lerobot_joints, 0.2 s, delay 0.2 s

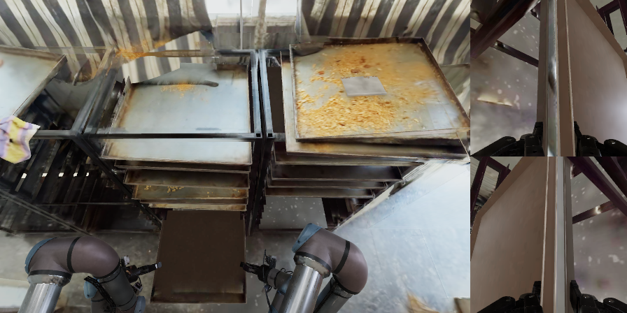R joints 61 5 116 -210 -38 -201, 443 -169 331, 37 69 -62, 2 -67 -74, 35. L joints 93 8 105 -231 -136 164, 442 278 332, 36 -70 -62, -3 -67 74, 35. Camera 266 -125 1674, 53 0 -85, 0 -100 -1
{"right_j1.pos": 60.6, "right_j2.pos": 5.3, "right_j3.pos": 115.9, "right_j4.pos": -210.1, "right_j5.pos": -38.1, "right_j6.pos": -200.6, "right_grip.pos": 40, "left_j1.pos": 93.4, "left_j2.pos": 8.4, "left_j3.pos": 104.9, "left_j4.pos": -231.3, "left_j5.pos": -135.7, "left_j6.pos": 163.6, "left_grip.pos": 40}

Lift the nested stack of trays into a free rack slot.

{"right_j1.pos": 67.3, "right_j2.pos": 1.4, "right_j3.pos": 104.0, "right_j4.pos": -202.7, "right_j5.pos": -38.4, "right_j6.pos": -190.1, "right_grip.pos": 0, "left_j1.pos": 92.4, "left_j2.pos": 5.0, "left_j3.pos": 94.5, "left_j4.pos": -218.5, "left_j5.pos": -135.5, "left_j6.pos": 162.7, "left_grip.pos": 0}
